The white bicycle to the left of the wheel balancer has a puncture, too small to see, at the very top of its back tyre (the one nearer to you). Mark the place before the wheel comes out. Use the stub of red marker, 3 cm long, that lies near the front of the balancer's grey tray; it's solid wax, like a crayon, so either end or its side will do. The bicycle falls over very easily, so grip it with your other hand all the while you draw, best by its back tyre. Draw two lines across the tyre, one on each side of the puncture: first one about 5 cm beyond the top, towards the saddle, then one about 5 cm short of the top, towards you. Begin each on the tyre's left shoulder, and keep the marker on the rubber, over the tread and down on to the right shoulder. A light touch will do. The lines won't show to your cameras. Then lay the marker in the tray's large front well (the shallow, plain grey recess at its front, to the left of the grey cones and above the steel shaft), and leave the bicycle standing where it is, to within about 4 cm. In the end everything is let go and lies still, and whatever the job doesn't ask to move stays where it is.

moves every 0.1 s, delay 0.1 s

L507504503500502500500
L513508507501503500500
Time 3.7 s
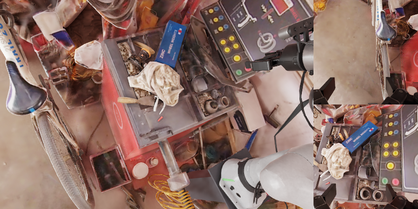C566 R611633347478588542588499547089e667587208 L417637244478590538589502545088e500586121

L529517514502507499500
L543524522504511499500
L561532530505515498500
L572538534507518498500
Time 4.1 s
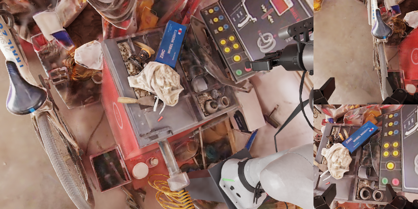C566 R611633347478588542588499547089e667587208 L428645251483590541593501536088e495587118

L578541536507520498500
L580543535508520498500
L580543535507520498500
L578544535507520498500
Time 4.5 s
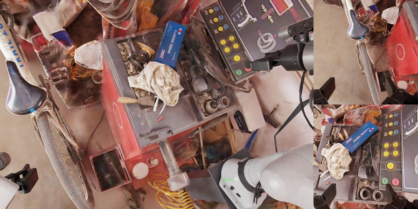C566 R611633347478588542588499547089e667587208 L451657261496587549598495517088e493586118

L574546536507520500500e552482545
L573550540507520501500e524464556
L578556543507522502489e488444572
L583560543505523501489e456427594
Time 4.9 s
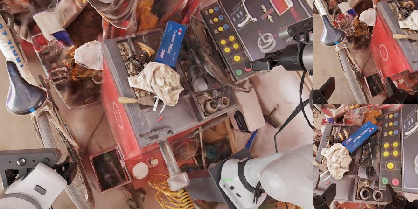C566 R611633347478588542588499547089e667587208 L470667271505582557600495498081e494578129

L586560542503523499482
L586558542501522498491
L583558544500520498483
L573556543500518499491e486473643
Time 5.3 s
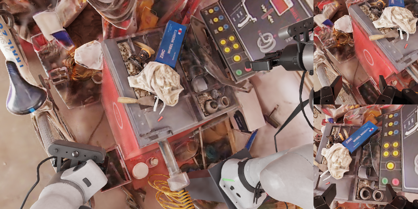C566 R611633347478588542588499547089e667587208 L492680279518579558597495477062e486565153

L562547539500514499493e494487620
L559543538501514499491e491496610
L556535536502512498491e483502599
L563536540503514498493e458512613
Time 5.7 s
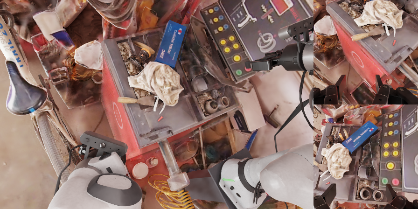C566 R611633347478588542588499547089e667587208 L505690285525579556594495466049e483561176

L569540544503516498491e464521613
L579546548504518498491e481530611
L585557553503519499483e504540609
L589568555502519500491e527550605
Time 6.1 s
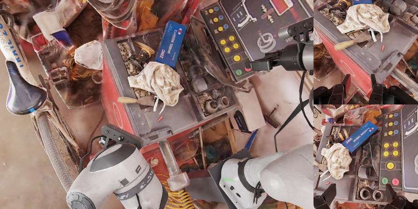C566 R611633347478588542588499547089e667587208 L521696294535575557589493455037e480565198

L582574554502515501483e544556594
L572574552501511503491e553559580
L555565546501507503493
L541551542501503503500
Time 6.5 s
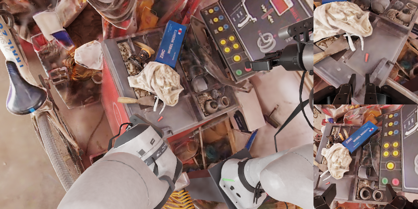C566 R611633347478588542588499547089e667587208 L543715306542574552582493443020e487576219

L527535536e537537527
L520524531e533529515
L516515523
L516509515
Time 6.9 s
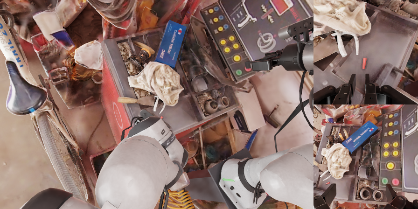C566 R611633347478588542588499547089e667587208 L549725314541575552582495442020e496586228

L511504510
L506501508e512504497
L502500506e510502496
L502499504
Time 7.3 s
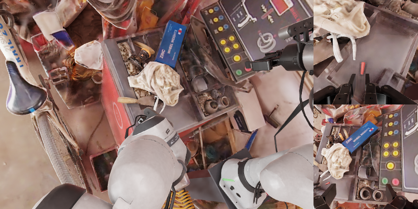C566 R611633347478588542588499547089e667587208 L550726316541575552582496442020e499588228

L504499502
L504499502
L504499502
L502499502
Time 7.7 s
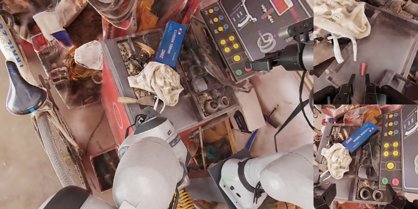C566 R611633347478588542588499547089e667587208 L551726316541575552582495443020e501589228

L501500501
hold
hold
hold
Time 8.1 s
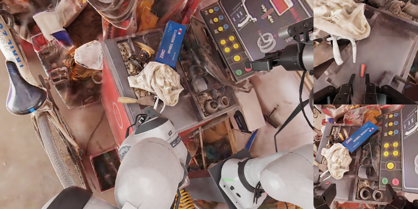C566 R611633347478588542588499547089e667587208 L551726316541574552582495443020e502589228

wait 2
L503504503
L506508506
L509513510
L510516511e522517501
L510516511e526517498
L508513508
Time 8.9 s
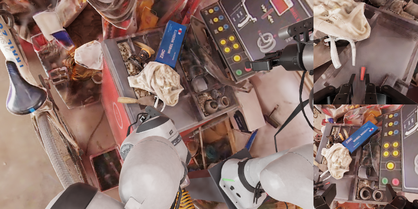C566 R611633347478588542588499547089e667587208 L554729320542574553582495442020e505592228

L509511505
L506509506
L503507508e514510498
L500507508e513509497
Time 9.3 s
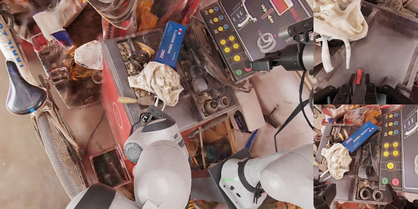C566 R611633347478588542588499547089e667587208 L556732321542574552581495442020e510595228

L501507507
L504508504
L503506503
L501504503
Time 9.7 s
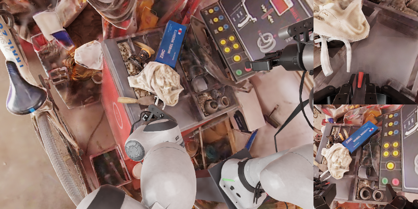C566 R611633347478588542588499547089e667587208 L557733322542574552581495442020e512597227

L499503503
L498502502
L498501501
hold
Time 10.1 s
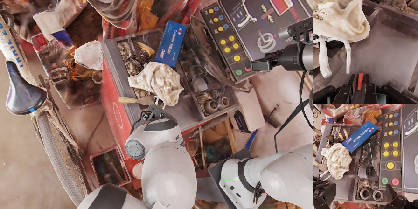C566 R611633347478588542588499547089e667587208 L557734323541574553582495442020e513598228

hold
hold
L500500500501500500480
L500500500501500500480
L500500499501500500483
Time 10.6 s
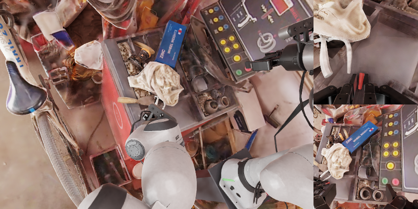C566 R611633347478588542588499547089e667587208 L557734323541574553582495442007e513598228

L500500499500500500494
L500500499500499500494
L500500499500499499494
hold
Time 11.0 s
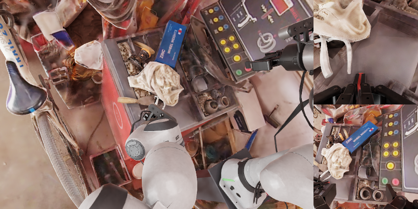C566 R611633347478588542588499547089e667587208 L557734323541574553582495443006e513598228

hold
hold
hold
hold
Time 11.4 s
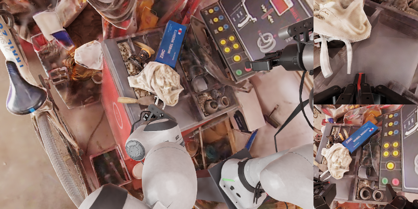C566 R611633347478588542588499547089e667587208 L557734323541574553582495443006e513598228

hold
hold
hold
L497496496
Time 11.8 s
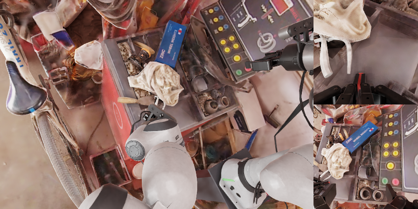C566 R611633347478588542588499547089e667587208 L557734323541574553582495443006e513598227

L494491493
L490483485
L486475478
L494468477501503500494
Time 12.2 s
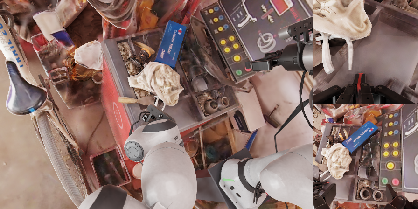C566 R611633347478588542588499547089e667587208 L555733321541574553582495443006e512596226

L503465477501505500494e492468476
L518470486501508500494e496479483
L528477494501511500494
L535485501501513500494
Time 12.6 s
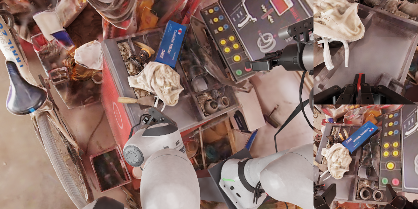C566 R611633347478588542588499547089e667587208 L558726317544574552578497438006e511591223

L538490506500513500494
L540492511500513499494
L541494516500512499494
L539497519500511500494
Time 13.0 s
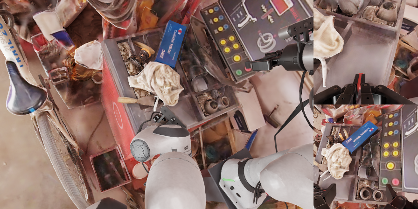C566 R611633347478588542588499547089e667587208 L570723317552573544566498425006e512592223

L538499521500511500494
L527500518500507501494
L522505521501507501494e503519514
L517508522501508501494
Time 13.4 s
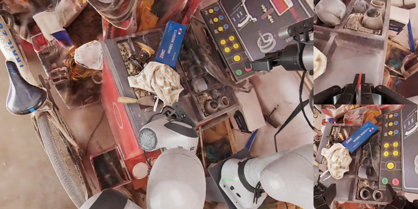C566 R611633347478588542588499547089e667587208 L578723319556573539559499419006e512595226

L516510523501509501494
L513508521500506500494
L510508519500505499494
L508507517500504499494
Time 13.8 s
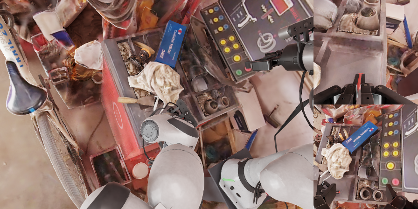C566 R611633347478588542588499547089e667587208 L581727322558574535550501414006e513600228

L507506516500503499494
L507505516500503499494
L506503515
L506503514
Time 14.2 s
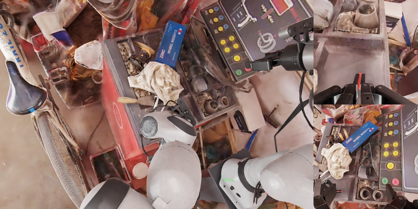C566 R611633347478588542588499547089e667587208 L582729324559574533547501412006e514602230

L505504513
L505504512
L504502512
L503499511
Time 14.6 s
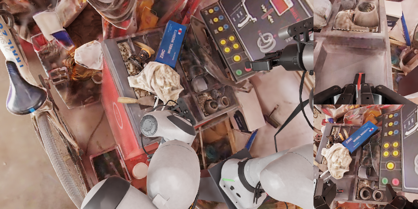C566 R611633347478588542588499547089e667587208 L583731324559574532547501412006e514604231

L503498511
L502498510
L502498510
L502498509
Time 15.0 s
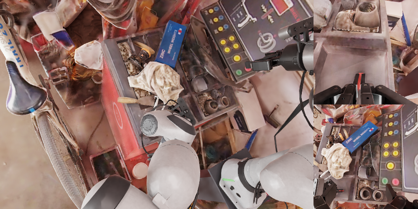C566 R611633347478588542588499547089e667587208 L583731326560573532547501412006e514605231

L501498506
L501499503
hold
hold
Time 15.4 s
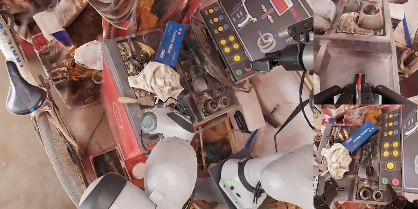C566 R611633347478588542588499547089e667587208 L584731327560573532547500412006e513605232

hold
hold
hold
hold
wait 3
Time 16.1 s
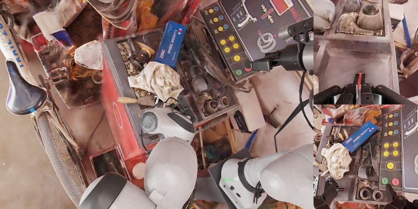C566 R611633347478588542588499547089e667587208 L584731327560573533547500412006e513605232

hold
hold
hold
L500500499500501500514
L500500499500501500512
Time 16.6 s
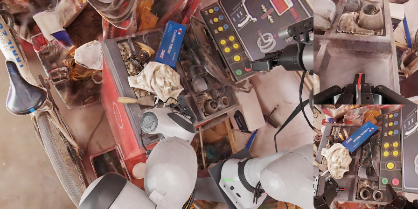C566 R611633347478588542588499547089e667587208 L583731327560573533547501412011e513605232

L500500499500501500511
hold
hold
hold
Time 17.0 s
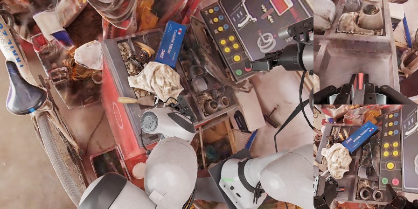C566 R611633347478588542588499547089e667587208 L583731327560573533547501412017e513605232

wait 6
L500499499499500502505
L500498499497500504505
L500497499495500509505
L498495500493499513500
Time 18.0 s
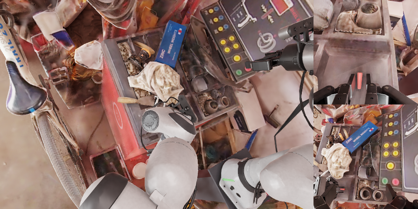C566 R611633347478588542588499547089e667587208 L584731327558576529545500411023e515605231

L497494500492498516500
L497493500491498518500
L498495499491498518500
L497496499491498518500
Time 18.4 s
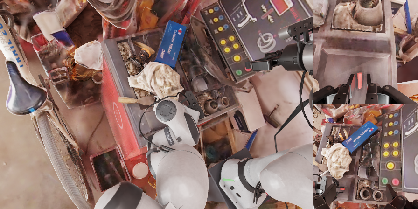C566 R611633347478588542588499547089e667587208 L583730326543588522545500411024e520605226

L498499502491498517500
L501502505491498517500
L503505507491498517500
L504506509492499518500
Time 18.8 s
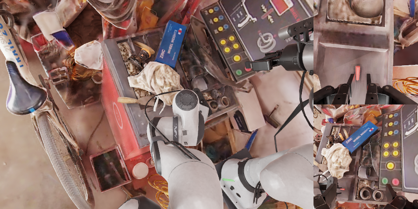C566 R611633347478588542588499547089e667587208 L581728324526596512547499412024e526607222

L506508510494500516500
L508510510495500513500
L510512510497501509500
L510514509498501505500
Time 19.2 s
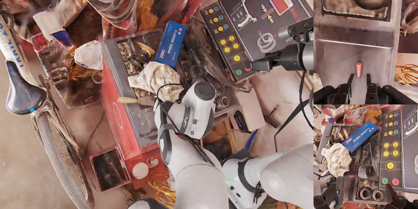C566 R611633347478588542588499547089e667587208 L580729324511599505548499412024e529613222

L509511508
L509508507
L508504506
L508501506
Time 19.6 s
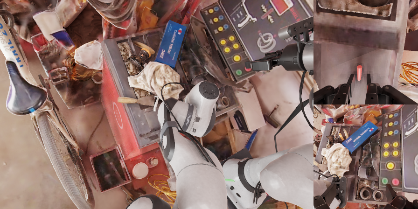C566 R611633347478588542588499547089e667587208 L581732325508600505548500412024e530617223

L508500505
L508500505
L506501504
L504502503
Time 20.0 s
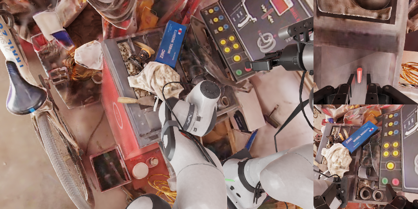C566 R611633347478588542588499547089e667587208 L582731326509600505547500412024e530618223

L502502502
L502501501
L502500499
L502500498
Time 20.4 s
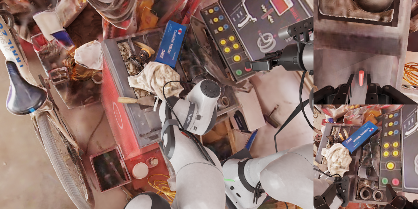C566 R611633347478588542588499547089e667587208 L582732327509599505547500412024e530619224

L501499498
L501499498
hold
hold
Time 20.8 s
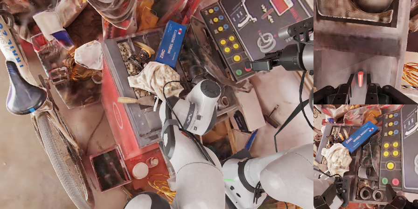C566 R611633347478588542588499547089e667587208 L583732327509599505547500412024e530619224

hold
hold
hold
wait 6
L498501499
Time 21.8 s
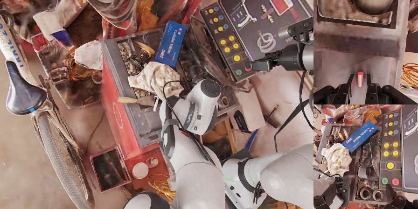C566 R611633347478588542588499547089e667587208 L583732327509599505547500412024e530619224

L498501499
L497501498
L497501498
L498501498500500500491
L499500499501500500491
L499500499501500500494
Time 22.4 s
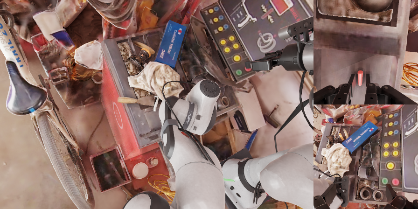C566 R611633347478588542588499547089e667587208 L582732326509599504547499412015e529619224

hold
hold
hold
hold
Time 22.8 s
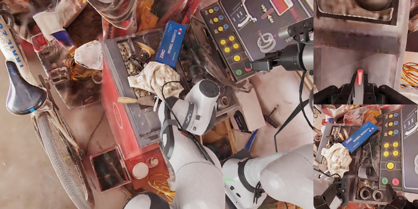C566 R611633347478588542588499547089e667587208 L582732326509599504548499412015e530618224

hold
hold
hold
L499499501500501500486
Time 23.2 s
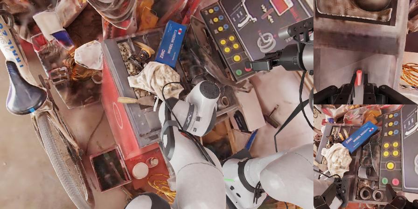C566 R611633347478588542588499547089e667587208 L582732326509599505548500412015e530618223

L499499501500501500486
L499499501500501500488
L499500501500500500494
L499500501500500500494
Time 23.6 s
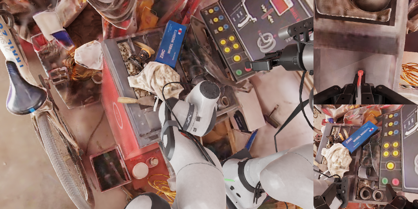C566 R611633347478588542588499547089e667587208 L582732326509599505547500412007e530618223

L499500501500500500494
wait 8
L500495500
L499489499
L497475498499499500494
L495462496
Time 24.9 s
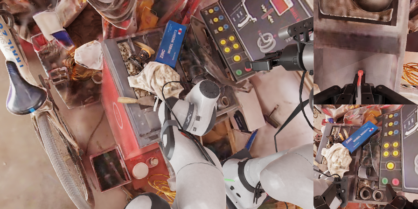C566 R611633347478588542588499547089e667587208 L582729327510599506547501412007e529615223

L487451490497492497494
L480444485495486495494
L471453480492477492494
L466464476490470489494
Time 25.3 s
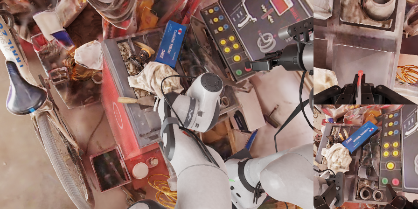C566 R611633347478588542588499547089e667587208 L577715327514599506558496419007e526606220

L463476474489467488494e474450487
L463483474489465488494e472453488
L465484476490464487494
L468483478491463486494
